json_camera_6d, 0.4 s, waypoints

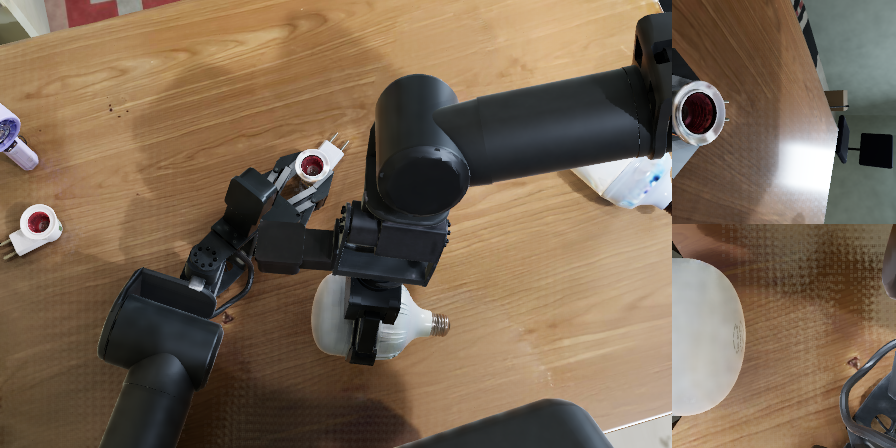R 26 111 965, -13 52 85, 6 -85 53, 96. L -31 -66 1071, 59 -60 54, 77 62 -15, 33. Camera 1044, 0 -24 -97
{"right": {"position": [0.026, 0.111, 0.965], "rotation": [-0.989, -0.124, -0.081, 0.063, -0.847, 0.528], "gripper": 0.096}, "left": {"position": [-0.031, -0.066, 1.071], "rotation": [0.240, -0.508, -0.827, 0.772, 0.616, -0.154], "gripper": 0.033}}

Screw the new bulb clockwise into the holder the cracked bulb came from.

{"right": {"position": [0.035, 0.027, 0.942], "rotation": [-0.844, -0.244, -0.478, -0.057, -0.845, 0.532], "gripper": 0.055}, "left": {"position": [-0.031, -0.066, 1.071], "rotation": [0.240, -0.508, -0.827, 0.773, 0.616, -0.154], "gripper": 0.000}}
